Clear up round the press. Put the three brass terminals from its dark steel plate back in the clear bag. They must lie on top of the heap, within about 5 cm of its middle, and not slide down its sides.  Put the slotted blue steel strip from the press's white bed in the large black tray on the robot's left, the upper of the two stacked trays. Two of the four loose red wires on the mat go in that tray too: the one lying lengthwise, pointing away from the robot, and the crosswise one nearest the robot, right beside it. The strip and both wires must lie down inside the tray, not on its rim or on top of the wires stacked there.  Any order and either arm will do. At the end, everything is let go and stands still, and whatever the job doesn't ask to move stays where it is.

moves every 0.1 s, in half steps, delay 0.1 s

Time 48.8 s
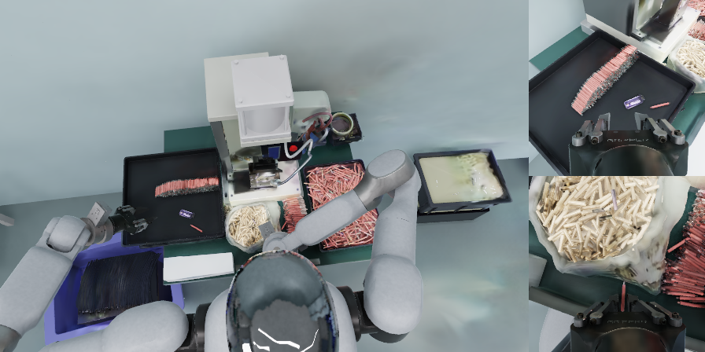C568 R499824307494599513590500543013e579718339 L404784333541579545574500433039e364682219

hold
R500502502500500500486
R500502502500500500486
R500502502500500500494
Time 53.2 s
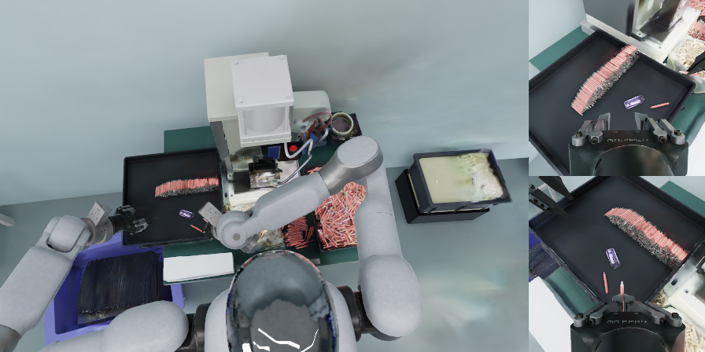C568 R445795328462587531562499578004e555710344 L404784333541579545574500433039e364682219

R472564510e487570480
R482566509e498578475
R485566504
R489544502
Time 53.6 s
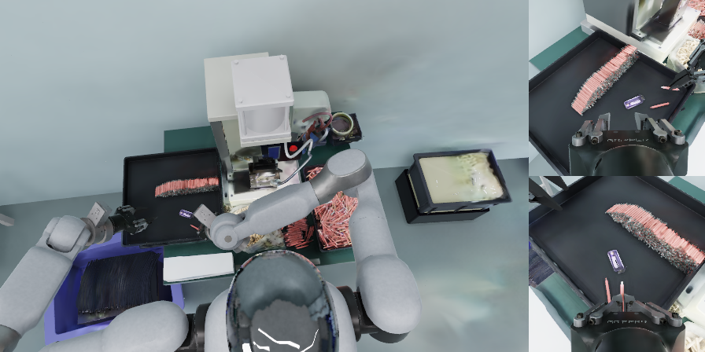C568 R439806331461587532562499578004e552722340 L404784333541579545574500433039e364682219

R498528502e507538485
R498514500500500502514e510536486
R501510496498502502511
R500504500500500500508
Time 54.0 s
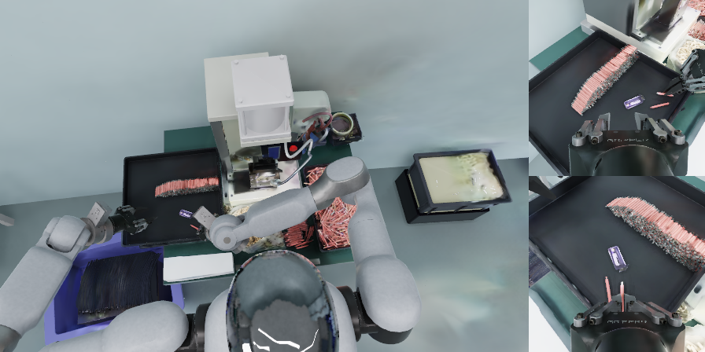C568 R438811331461587532562500578009e552728338 L404784333541579545574500433039e364682219

hold
hold
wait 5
R502472498
R503444496
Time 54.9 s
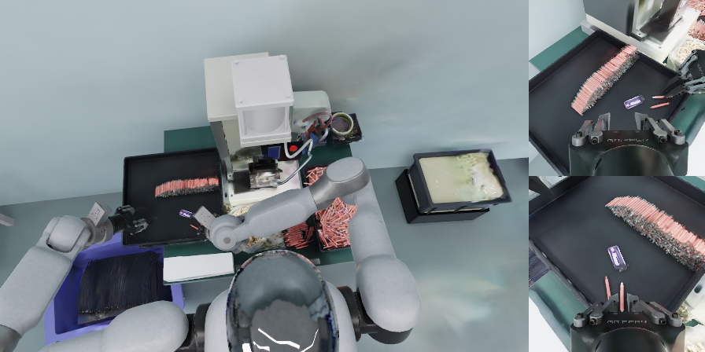C568 R439811331462587531562499578014e552728338 L404784333541579545574500433039e364682219

R511412492500500502526
R523398482500500502526e522468514
R523412482502498502518e518468513
R517434483502498502505
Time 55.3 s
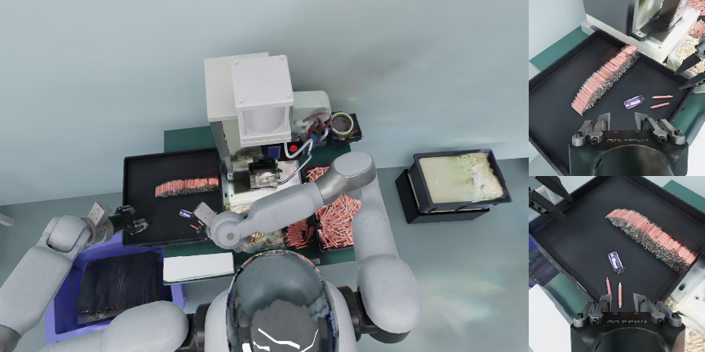C568 R442795328462587531563500578037e555723340 L404784333541579545574500433039e364682219

R511466494
R502486498
R502496500
hold
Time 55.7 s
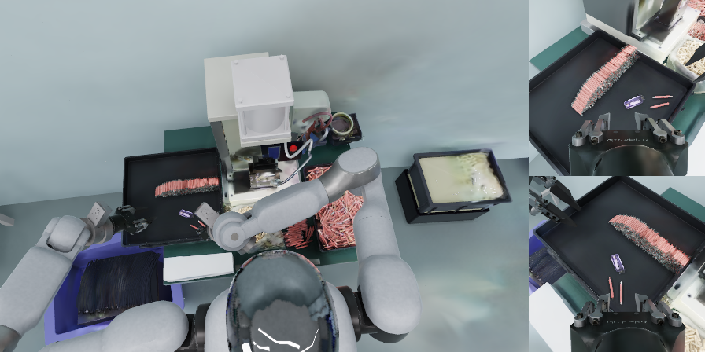C568 R444789326461587531562500578039e556720341 L404784333541579545574500433039e364682219

hold
hold
hold
hold
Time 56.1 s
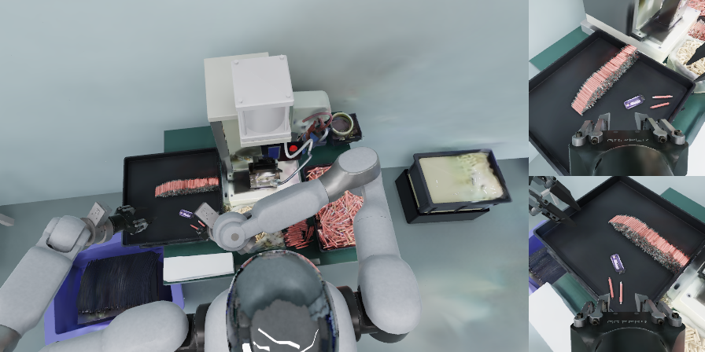C568 R444789326461587531562500578039e556720341 L404784333541579545574500433039e364682219

hold
hold
hold
hold
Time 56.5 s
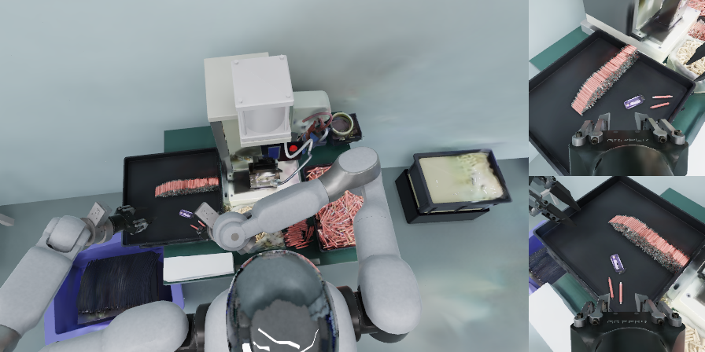C568 R444789326461587531562500578039e556719341 L404784333541579545574500433039e364682219

hold
hold
hold
hold
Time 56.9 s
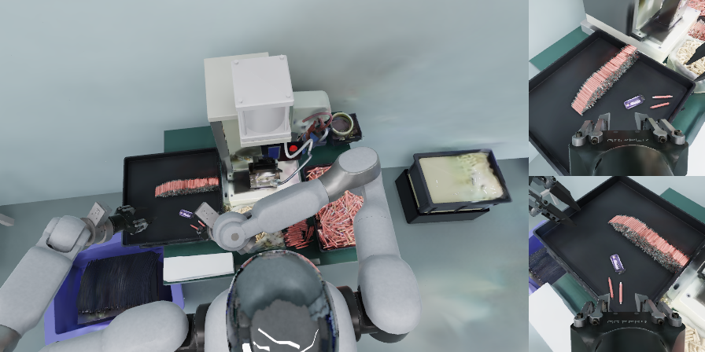C568 R444789326461587531562500578039e556719341 L404784333541579545574500433039e364682219

done
